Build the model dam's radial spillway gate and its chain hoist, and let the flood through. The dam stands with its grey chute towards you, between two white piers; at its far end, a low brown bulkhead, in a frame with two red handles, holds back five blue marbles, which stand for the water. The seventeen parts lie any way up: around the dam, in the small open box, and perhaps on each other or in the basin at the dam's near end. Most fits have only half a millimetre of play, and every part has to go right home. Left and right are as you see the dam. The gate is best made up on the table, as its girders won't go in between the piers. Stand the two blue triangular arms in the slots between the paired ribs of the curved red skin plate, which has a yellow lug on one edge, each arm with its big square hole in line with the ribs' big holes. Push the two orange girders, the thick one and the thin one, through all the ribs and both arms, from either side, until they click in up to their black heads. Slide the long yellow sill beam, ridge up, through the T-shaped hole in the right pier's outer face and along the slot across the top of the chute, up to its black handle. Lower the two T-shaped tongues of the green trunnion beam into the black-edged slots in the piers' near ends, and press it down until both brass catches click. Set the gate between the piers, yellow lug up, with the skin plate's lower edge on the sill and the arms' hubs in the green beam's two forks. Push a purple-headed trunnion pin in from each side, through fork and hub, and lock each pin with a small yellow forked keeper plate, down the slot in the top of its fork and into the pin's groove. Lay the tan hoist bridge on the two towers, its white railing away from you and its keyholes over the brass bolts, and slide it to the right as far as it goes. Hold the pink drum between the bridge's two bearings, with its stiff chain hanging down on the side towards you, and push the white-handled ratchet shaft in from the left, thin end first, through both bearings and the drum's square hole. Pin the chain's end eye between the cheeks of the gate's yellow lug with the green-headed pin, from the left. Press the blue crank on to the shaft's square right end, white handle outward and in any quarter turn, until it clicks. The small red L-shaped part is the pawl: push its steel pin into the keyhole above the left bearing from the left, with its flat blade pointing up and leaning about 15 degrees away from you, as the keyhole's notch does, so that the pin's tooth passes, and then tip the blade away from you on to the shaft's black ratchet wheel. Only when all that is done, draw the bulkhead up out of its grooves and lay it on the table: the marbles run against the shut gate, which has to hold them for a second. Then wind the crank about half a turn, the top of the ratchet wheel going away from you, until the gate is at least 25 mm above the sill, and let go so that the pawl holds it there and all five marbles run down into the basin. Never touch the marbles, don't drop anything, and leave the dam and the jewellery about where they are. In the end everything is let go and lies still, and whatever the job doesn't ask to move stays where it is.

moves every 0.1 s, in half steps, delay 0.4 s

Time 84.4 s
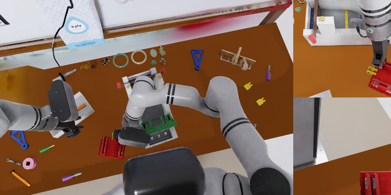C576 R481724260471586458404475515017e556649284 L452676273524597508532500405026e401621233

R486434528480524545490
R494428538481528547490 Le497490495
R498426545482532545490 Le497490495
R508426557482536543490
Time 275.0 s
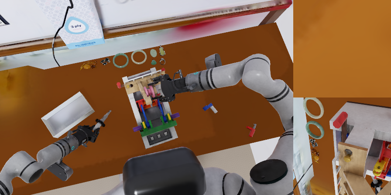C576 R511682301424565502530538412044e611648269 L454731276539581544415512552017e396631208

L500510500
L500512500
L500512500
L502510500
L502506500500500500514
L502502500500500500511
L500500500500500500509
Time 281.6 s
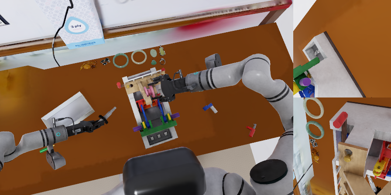C576 R511681301424565502530538412044e611648269 L463717281579553531439570537016e399634221

L535422518528534502490
L533430516524530501490
L526444514520524502490
L522452511518522500490
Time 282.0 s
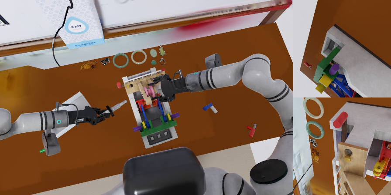C576 R511681301424565502530538412044e611648269 L471700286583551520449556565016e399625228

L520472511510514500490
L525486508504506499490
L516494503e502506502
L506498501
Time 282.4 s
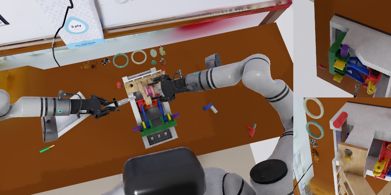C576 R511681301424565502530538412044e611648269 L478685289586550510466541585017e401619234

hold
hold
hold
hold
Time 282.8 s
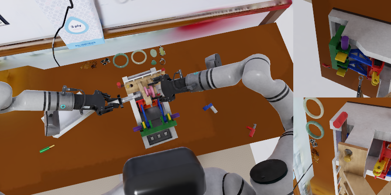C576 R511681301424565502530538412044e611648269 L481682291587549508470538588017e402619237

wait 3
L502500500
L506500501
L508500502
L510500502
L510498502
L510498502
L510500502
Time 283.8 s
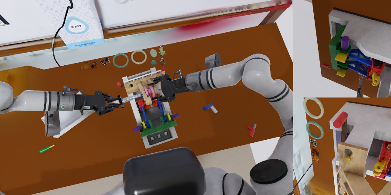C576 R511681301424565502530538412044e611648269 L482682291587549508470538587017e402620237

L510500502
L510500502
L512500503
L514502503
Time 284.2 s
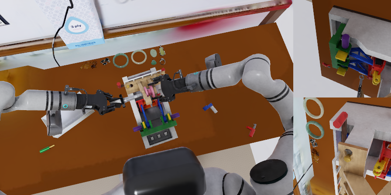C576 R511681301424565502530538412044e611648269 L483682291587549509470538587017e403620237

L516502503
L516502503
L516500501
L516500503
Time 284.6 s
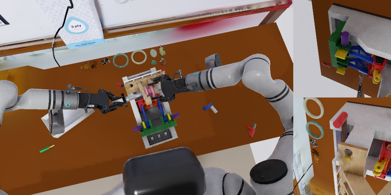C576 R511681301424565502530538412044e611648269 L485682292587549509470538587017e403620238

L516500503
L516502503
L516502503
L516500503
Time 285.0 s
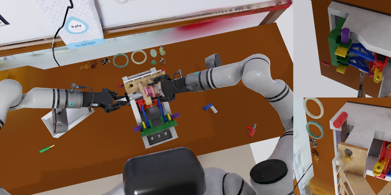C576 R511681301424565502530538412044e611648269 L488682293587549509470538587017e404620240

L510500500
L510500502
L512500503
L510500502
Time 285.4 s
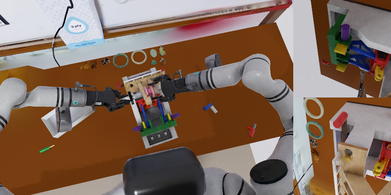C576 R511681301424565502530538412044e611648269 L490682294587549509470538587017e405620241

L510500502
L514500503
L512500503
L506500501
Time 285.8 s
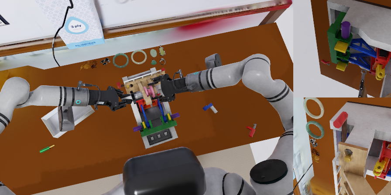C576 R510681301424565502530538412044e611648269 L492682294587549509470538587017e406620242

hold
hold
hold
L508500502
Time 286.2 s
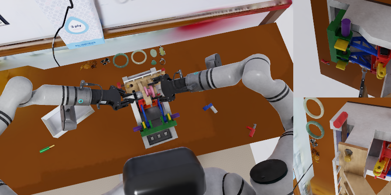C576 R510681301424565502530538412044e611648269 L494682295587549509470538587017e406621243

L516500503
L517498506
L515498505
L512498503
L510498502
L509500504
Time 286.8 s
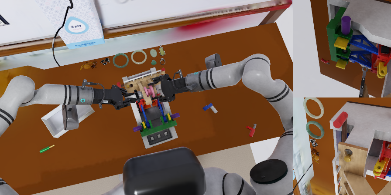C576 R510681301424565502530538412044e611648269 L496682296587549508470538587017e407621244

L508500502
L508498502
L507498504
L509498504
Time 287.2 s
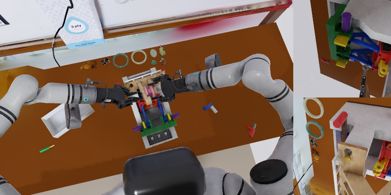C576 R510681301424565502530538412044e611648269 L498682296587549508470538587017e408621245

L506498501
L506500501
L506500501
L506498501
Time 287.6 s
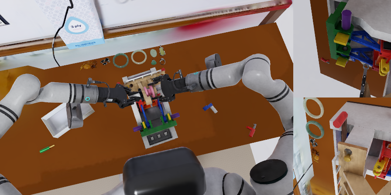C576 R510681301424565502530538412044e611648269 L499682297587549508470538587017e408621245

L506498501
L506500501
L506500501
L506498501
L506498501
L506500501
L506500501
L506498501
L506498501
R500500500500500500514 L506500501
R500500500500500500509 L506500501
R500500500500500500507 L506498501
L506498501
L506500501
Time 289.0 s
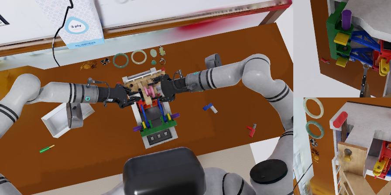C576 R510681301424565502530538412044e611648269 L499682297587549508470538587017e408621245

L506500501
L505498503514500503490
L503498503529500508490
L503498505535498510490
L501498504532498511490
L501498504523498507490
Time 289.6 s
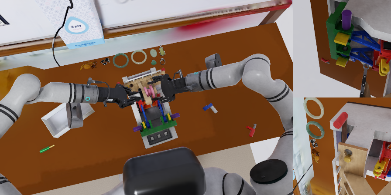C576 R511682301424565503530538413052e611648269 L499682296586550509470537588017e408620245

L501498504516498503490
L501498504514498503490
L501498504513500505490
L501498504513500505490
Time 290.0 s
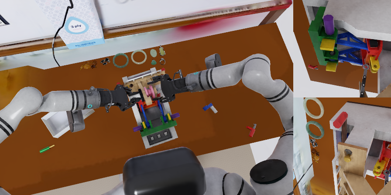C576 R511681301424565502530538412052e611648269 L499682297583553520468515593017e404618240

L501498504514500503490
L501498504508498502514
L503498503502498500509
L502498502502500500507
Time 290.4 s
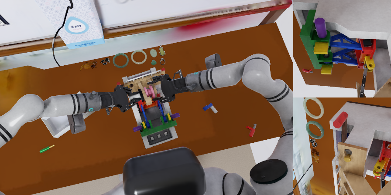C576 R511681301424565502530538412052e611648269 L499682297581553525468505594017e403617238

hold
hold
hold
hold
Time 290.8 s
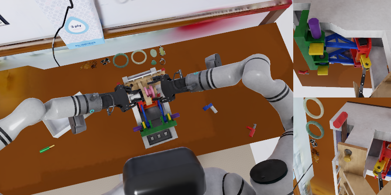C576 R511681301424565502530538412052e611648269 L499682297580553528467501594025e402616237

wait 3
R515486499 L487490495
R529474498 L474482490
R533460501502498500500 L457486489505502503500
R527452500 L450494485509506506500
R514456503 L436514476521516517500
R505464503 L424530473535526526500
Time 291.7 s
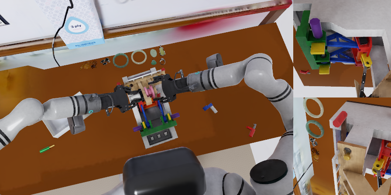C576 R512679301424565502530538412052e612647269 L498680296580553527468500595025e402616235

R502480502 L404548462548538535500
R502494502 L391558457555546541500
L383564454554550543500
L386562452553552540500
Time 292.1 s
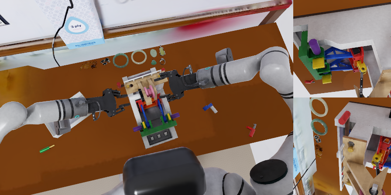C576 R516671301423564502530538413052e615642269 L487680292579556526479484597025e398614228

L386562450549554539500
L386564448546556541500
L388562449545560539500e500528453
L388562449543562538500e502532455
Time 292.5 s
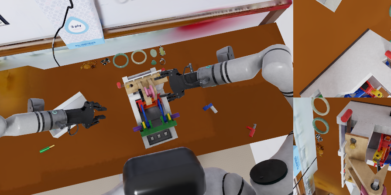C576 R516669301424565502531539413052e615641270 L466691283570567524525445580025e395616216

L391562447541564538500
L391562447537566537500
L390560449535568536500
L393560448533570536500
